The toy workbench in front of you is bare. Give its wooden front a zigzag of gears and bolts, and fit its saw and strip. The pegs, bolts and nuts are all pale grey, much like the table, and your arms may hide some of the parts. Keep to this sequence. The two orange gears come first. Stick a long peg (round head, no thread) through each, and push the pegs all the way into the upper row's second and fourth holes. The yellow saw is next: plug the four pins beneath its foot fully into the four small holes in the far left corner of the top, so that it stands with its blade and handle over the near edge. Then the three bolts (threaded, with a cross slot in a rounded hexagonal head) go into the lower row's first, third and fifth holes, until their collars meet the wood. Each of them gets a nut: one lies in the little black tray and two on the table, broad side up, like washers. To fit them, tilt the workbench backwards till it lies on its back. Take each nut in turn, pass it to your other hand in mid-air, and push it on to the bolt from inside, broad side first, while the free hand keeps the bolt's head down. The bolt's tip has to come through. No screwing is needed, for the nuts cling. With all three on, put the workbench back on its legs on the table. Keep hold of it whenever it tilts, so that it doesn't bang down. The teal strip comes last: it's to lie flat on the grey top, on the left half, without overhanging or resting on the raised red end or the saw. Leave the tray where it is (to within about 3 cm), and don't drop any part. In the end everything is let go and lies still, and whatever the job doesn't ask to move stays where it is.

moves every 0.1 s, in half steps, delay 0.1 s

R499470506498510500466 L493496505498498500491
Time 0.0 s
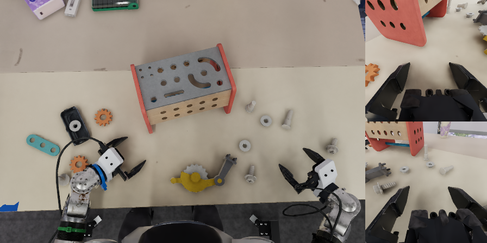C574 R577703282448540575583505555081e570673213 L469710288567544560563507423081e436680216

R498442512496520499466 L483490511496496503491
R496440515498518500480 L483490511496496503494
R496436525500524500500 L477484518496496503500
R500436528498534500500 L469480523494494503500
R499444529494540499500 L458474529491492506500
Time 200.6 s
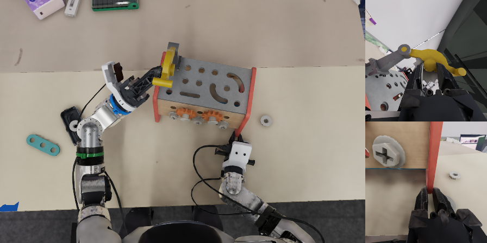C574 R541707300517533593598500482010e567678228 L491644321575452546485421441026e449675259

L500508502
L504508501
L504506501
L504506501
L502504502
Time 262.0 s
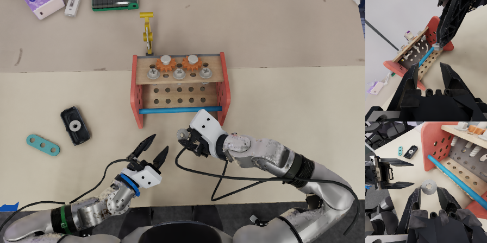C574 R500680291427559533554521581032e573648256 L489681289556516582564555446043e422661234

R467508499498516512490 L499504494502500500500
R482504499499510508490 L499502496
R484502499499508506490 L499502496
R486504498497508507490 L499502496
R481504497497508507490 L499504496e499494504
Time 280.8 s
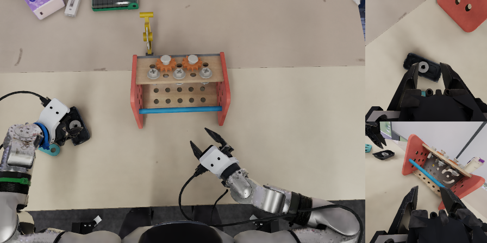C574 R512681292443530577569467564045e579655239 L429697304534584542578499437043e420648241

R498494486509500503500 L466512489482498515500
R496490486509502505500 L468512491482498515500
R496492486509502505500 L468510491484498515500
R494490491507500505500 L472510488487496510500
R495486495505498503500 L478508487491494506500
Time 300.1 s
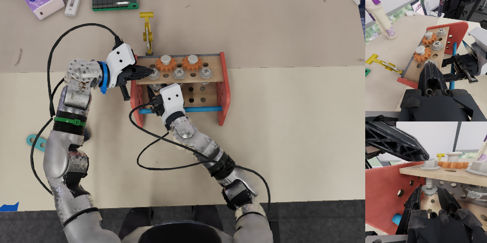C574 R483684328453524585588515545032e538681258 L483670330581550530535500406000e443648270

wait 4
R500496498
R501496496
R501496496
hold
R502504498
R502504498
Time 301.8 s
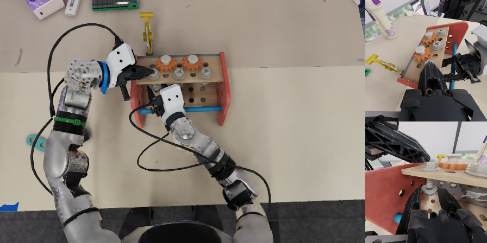C574 R483684327453523585588515545032e538681258 L483670330581550530535500406000e443648270

R500492502
R498488502
R497484505505500503490
R497482505507500505490
R499480506511502506490
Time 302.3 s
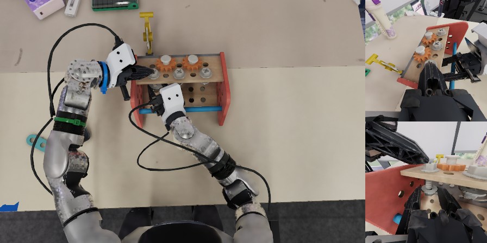C574 R484682328454523586589515544032e538681259 L483670330581550530535500406000e443648270

R499480506513502506490
R499478508515502506490
R499474508515502506490
R499482506511502504490
R499488504507502503490
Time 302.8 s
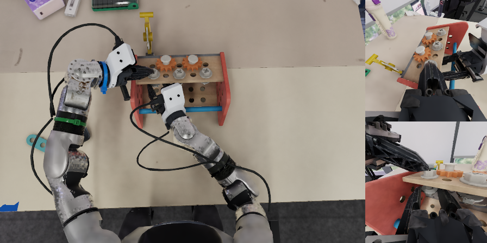C574 R483679328453515587588515545032e538681258 L483670330581550530535500406000e443648270

R498492502
R498494502
R498494502
R498494502
R498496500
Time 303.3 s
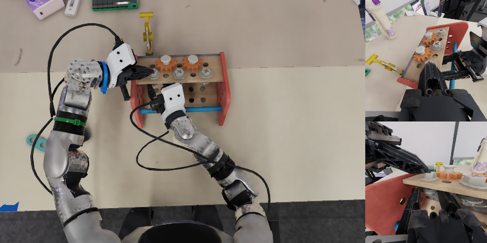C574 R483679329453514587588515545032e538681258 L483670330581550530535500406000e443648270

hold
hold
R500498500502500500514 L496480499500500500540
R500498500502500500512 L493462497500500500540
R500498500500500500510 L488442486504488497535
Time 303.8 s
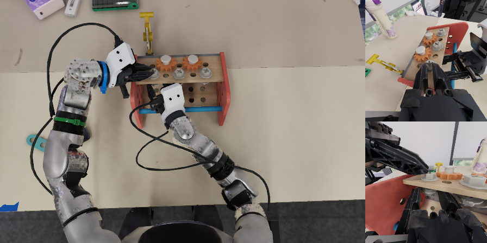C574 R483679329454513588588515544037e538681258 L483669330581551530535499407021e442647269

L481424483511474494515
R506496489 L490424475515466492500
R511496478 L502432473517464489500
R518492459 L501438471517462489500
R524492448 L498436472518460489500
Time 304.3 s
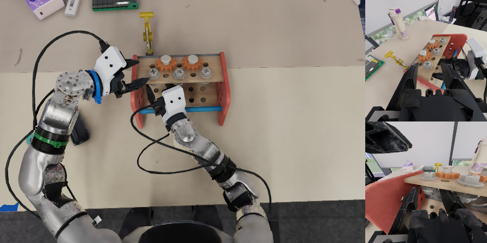C574 R485678327455513588589514544043e539682257 L479659326573547550555502417045e432647262

R529484439 L496440474518460489500
R534478436498500498500 L492450475517458489500
R535456454497502496500 L488460478517460491500
R534440470497506496500 L488470478515464492500
R528450485495506495500 L491476483513472492500
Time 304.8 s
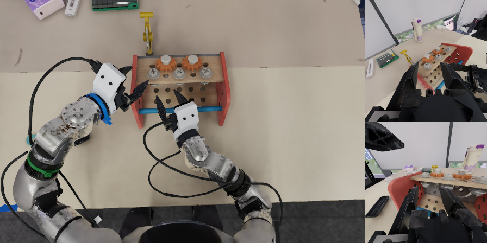C574 R492670316457511589590514542043e546683252 L478653320556538574578505438045e428652257

R537458488495508495500 L489486483513472492500e507536493
R547460488495512493500 L487494484513468492500e509542492
R545464489495512493500 L488496486513470494500
R555474489494514491500 L488498486513470494500
R567482489494518489500 L487508484513468494500
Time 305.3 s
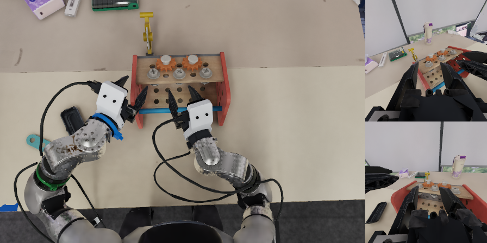C574 R502657314467512593594511532043e547680257 L476653316539530587591506458045e430661254

R565488488496518490500e511494504 L489510483511472492500
R567496487496518490500e515498495 L487514484511470494500
R575504486496522488500 L487524484511468492500
R569508489496520488500 L488524486511470494500
R557526489496516490500 L484520488514470496500
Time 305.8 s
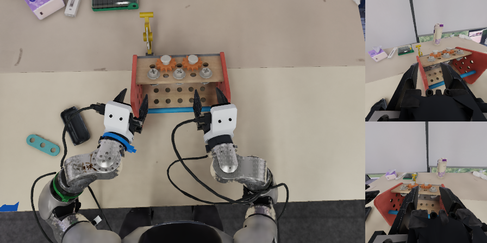C574 R518653312484513598599506516043e550679256 L475660311521524595597502478045e434670250

R547542492497514492500 L484518488512470498500
R543544493497512492500 L486518488512472496500
R538532496499512492500 L488514490510478498500
R528530498499508494500 L489512494508482499500
R520530499499506496500 L491508495506486499500
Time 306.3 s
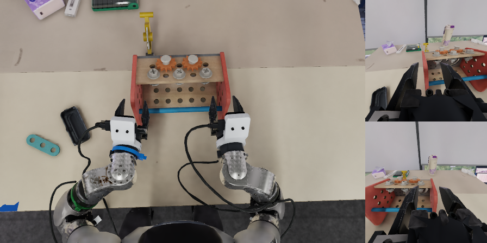C574 R526660310492514599600503507043e555682248 L474665309505518598600501494045e438678245

R514528500499504496500e524500470 L493506495506488499500
R510524500497502494500e524496476 L495504495506490499500
R508524499497502494500 L495504495506490499500
R508528499495502497500 L493504495504490497500
R512530498495502497500 L493504495504490497500e497500492
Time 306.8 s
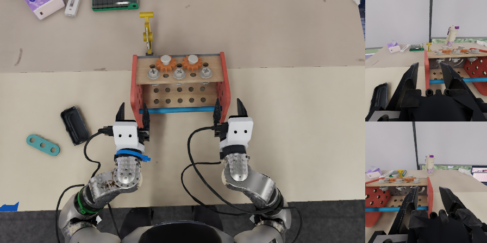C574 R529664310495513599600502505043e558683243 L473667308499516599600500501045e440680243

R510524498495502497500 L495502495504492499500e493498495
R506520501495502497500 L497502496
R502516502495500497500e512494496 L496500499
R502518500493500497500e512494496 L494500499
R502516498493500497500 L494500499
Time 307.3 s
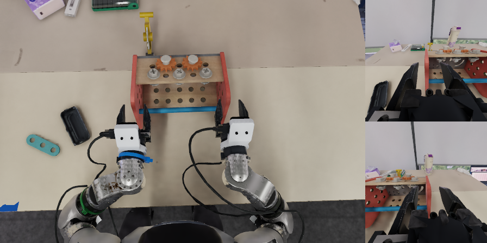C574 R530664310496512599600502504043e559683241 L473667308497515599600499503045e440680243

R500518498493500497500 L494500499
R500514498493498497500 L496498501
R502510500
R502506500
hold
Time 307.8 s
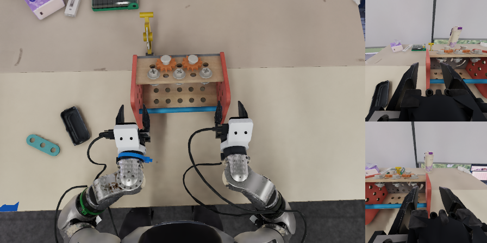C574 R530667310496515599600501504043e560682241 L473667308496515599600500504045e440680242

hold
hold
hold
R500500510496500499491 L497500509494500499489
R499502518488500498491 L495500519488500498489
R498506523484500499494 L498506523482502499493
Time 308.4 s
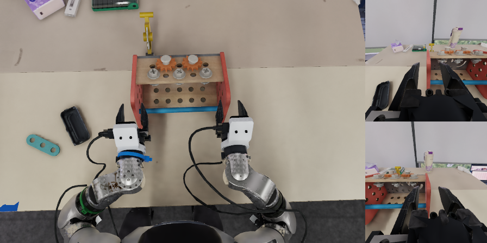C574 R530666311496517598600500504035e559682243 L472666309495516599600500505036e440679244

R497512521482500499500 L498510523479502497500
R497512521482500499500 L499512520479500497500
R497508521482500499500 L499512520480500499500
R498508512488500500500 L502510514486502498500
R498508511488500500500 L502510512488502498500
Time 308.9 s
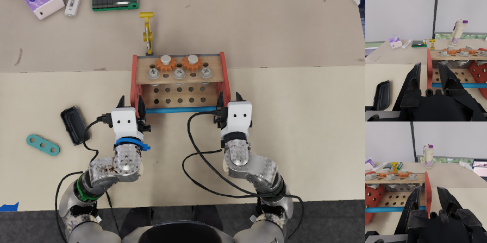C574 R530668316497529596600500504034e558679251 L472667313495528596600500505035e441676251

R498506512490500500500 L500508512488500498500
R496502513490498500500 L500506514489500498500
R496504513490498502500 L502506514488502498500
R496502515488498502500 L503506516488502498500
R498502514490500500500 L502504514488502498500
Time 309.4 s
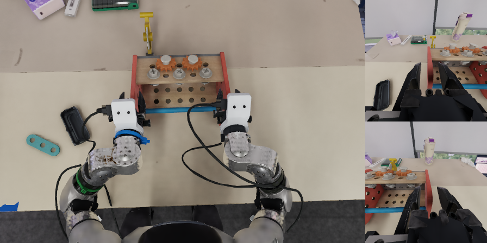C574 R530668318497536593600500504034e557677254 L471668316495535594600500505035e441674254

R497502509494500499500 L501506508492500499500
L502504502
R494498499 L502500502
R494498499 L504500501
R494498499 L504500501
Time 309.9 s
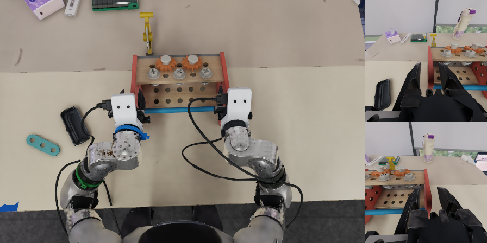C574 R530669319498538592600500503034e556676256 L471669317495538592600500506035e442673255

R494496501
R496496501
hold
hold
hold
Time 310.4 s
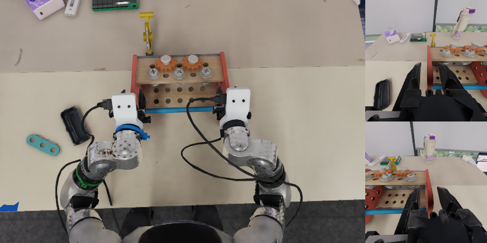C574 R529669319497538592600500504034e556676256 L471669317495538592600500505035e442673256

R500502500500500500466 L500500500500500498466
R500500500500500500466 L500500500500500500466
R500500500500500500480 L500500500500500500480
R500500500500500500490 L500500500500500500490
R500500500500500500490 L500500500500500500490
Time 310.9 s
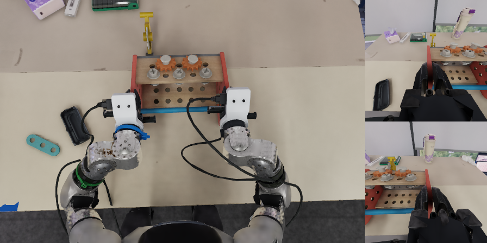C574 R529669319497538592600500503010e556675257 L471669317495538592600500505011e442673256

R500500500500500500490 L500500500500500500490
R499500508 L499500508
R499498516 L499498518
R496498539 L497500543500502500490
R495498558500502502490 L496500561
R495500570 L494502576500504500490
R494500576 L495502582
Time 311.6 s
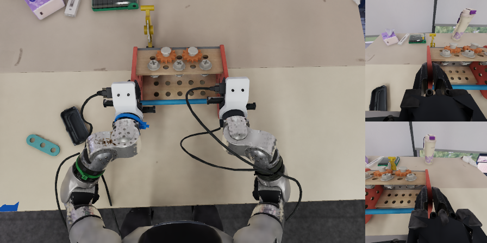C574 R529668328498539592600499503010e555672261 L471668327497539592600500503011e443670259

R496502561500504502490 L494504566
R495502559 L494504564500502500490
R493504560 L494504566
R496508551 L497510555
R496512537500502500490 L496512541502502502490
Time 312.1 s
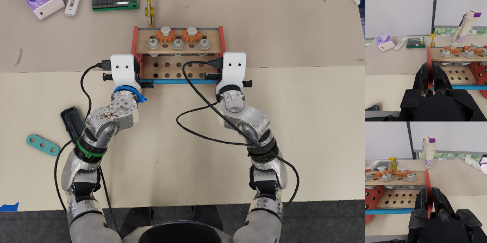C574 R528668341499538592600501501010e552668266 L470668341499538592600499501011e445664265

R497516519 L497516521
R497520509 L497520509
R497518496502500498490 L499518496500500502490
R498516488504500497490 L500516488502500502490
R498514474510500498490 L500516474509500503490
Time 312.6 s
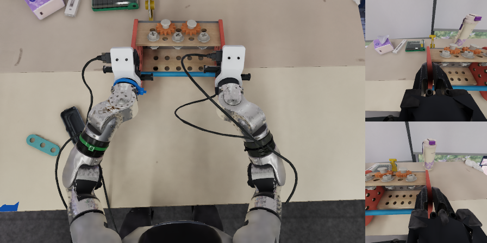C574 R528669344499535594600501500010e551668266 L470669344500535594600498501011e445664265

R498512462516500497490 L500514462517500503490
R498510452524500496490 L500512451523500504490
R497510446528500496490 L501512445527500504490
R499512441530500495490 L501516441529500505490
R499514441530500495490 L501518441529500505490
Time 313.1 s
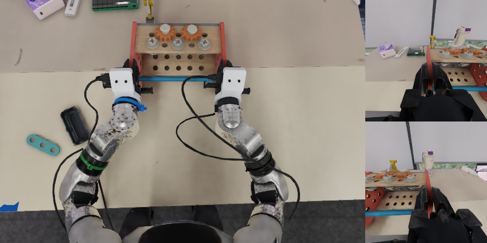C574 R528667336500516599600503500011e554675257 L470667336500516599600497501011e442672257

R499518441530500495490 L501520441529500505490
R499520443530500495490 L501522441529500505490
R499522443530500495490 L501526441529500505490
R499524445530500495490 L501528443529498505490
R500522464517502495490 L502526461517498505490
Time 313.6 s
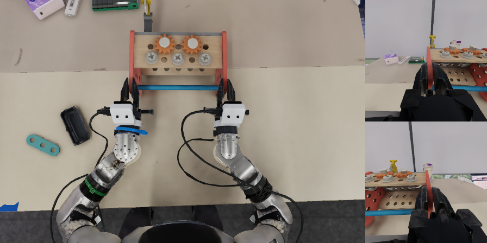C574 R528669322500487599600503501010e557683243 L470668323500486599600497500011e440680243

R499522468514502496490 L501524467513498506490
R499524468510500496490 L501526467509498505490
R501524465512500496490 L503526465511500504490
R498522476506500497490 L502524475
R499522480 L501524480
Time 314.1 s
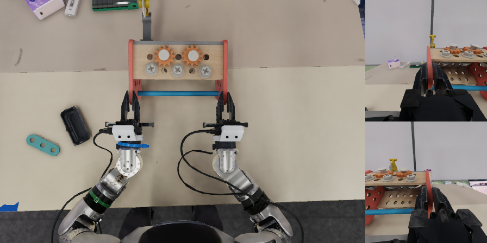C574 R528670316499475597600502501010e557685235 L470670317499474597600498500011e440682237

R499522482 L501522482
R499522480493502497490 L501524480494498501490
R499522480493502497490 L501524480494498501490
R499520484493502497490 L501522482494498501490
R500518486 L501520484492498503490
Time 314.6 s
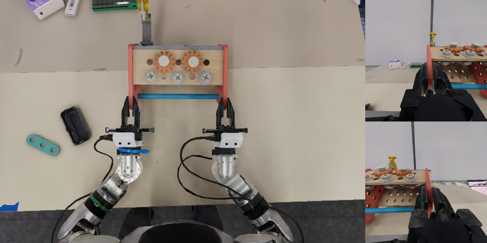C574 R528671313500474597600501500010e557685233 L470671314499473596600498500011e440683234

R499518484 L501520482492500503490
R500518486 L502520486492500501490
R500516490 L500518490494500501490
R501516494 L501518492494498501490
R501516494 L501518492494498501490
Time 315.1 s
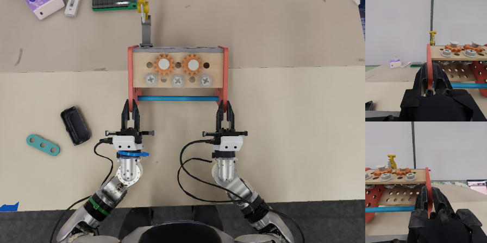C574 R528672312500475597600501500010e558685231 L470671313499474596600499500011e440683233

R499516496 L501518494494498501490
R499516496 L501518494494500501490
R499514496 L501516496494500501490
R500512498 L501514496494500501490
R500510500 L500512498
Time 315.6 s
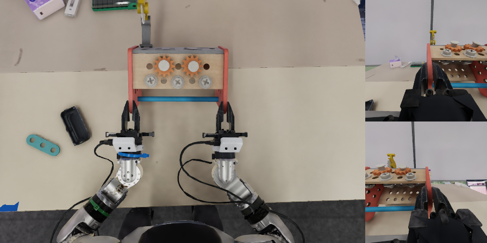C574 R528672311500475597600501500010e558685231 L470672312499474596600498500011e440683232

R500508500 L500510500
R500508500 L500508500
R500508500 L500508500
R500508500 L500508500
R500506500 L500508500
R500506502 L500508500
R500506502 L500508500
R500506500 L500508500
R500508500 L500508500
R500506500 L500508500
R500506500 L500508500
R499510494496500499490 L499510496494500501490
R500512488492500499490 L500512490492502501490
R500520476486500498490 L500520478484502501490
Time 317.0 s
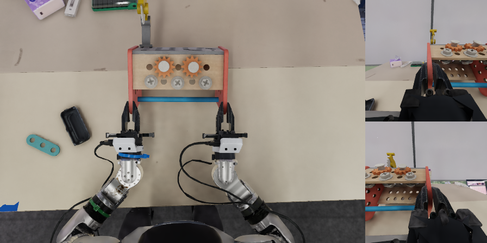C574 R528672311500476597600500500010e558685230 L470672311499475597600499501011e439683232

R501524467480500501490 L501526467480502499490
R500532460474500502490 L500532460474500500490
R499534454472500500490 L501534455472500500490
R499536454472500500490 L501538453469502499490
R499538456472500500490 L501538455471502499490
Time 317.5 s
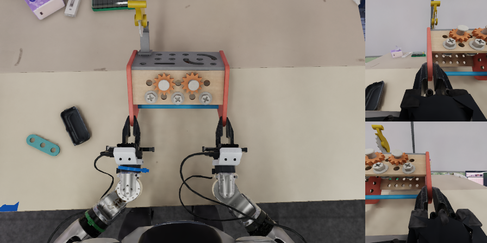C574 R528681301500496600600500500010e561684222 L470681302499496600600500501011e436681224

R498538460472500502490 L502538459471502499490
R498540462472500502490 L502538463473502498490
R498540476474500502490 L502540475473502498490
R498540488474500502490 L502540488473502498490
R501542504476500502490 L503540504476502500490
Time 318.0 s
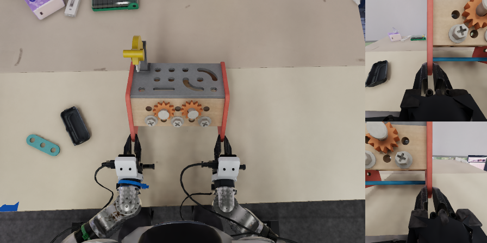C574 R528691294501517599600500499011e562682217 L470691294499517599600500501011e435679219

R500538514478500502490 L502534514480502499490
R501528520484500503490 L501526520486502498490
R502518514490500502490 L500514514492502499490
R502512512492500501490 L500510514494502499490
R502508514 L501504516498502498490
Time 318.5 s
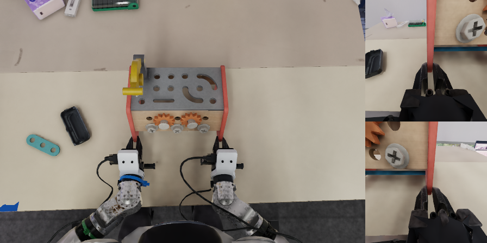C574 R528699295500532595600500500011e561683219 L470699295499533595600501501011e435680222

R503508516496502503490 L501504518498502498490
R503508516496502503490 L501504516498502498490
R502504514 L503500516
R502502514498502502490 L503498516499500496490
R503502516498502502490 L503498518
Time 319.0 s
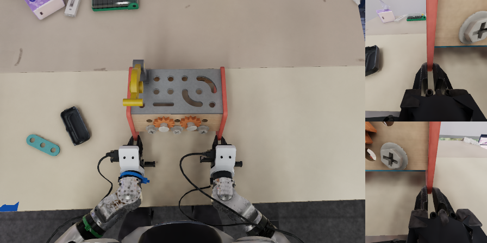C574 R528703296500538593600500500011e560684221 L470703297498539592600501501011e436681223

R502498514 L503494516
R502494512 L502490514
R502490510 L502484512506502497490
R502488510 L502482512506502497490
R502486510 L502482512508502497490
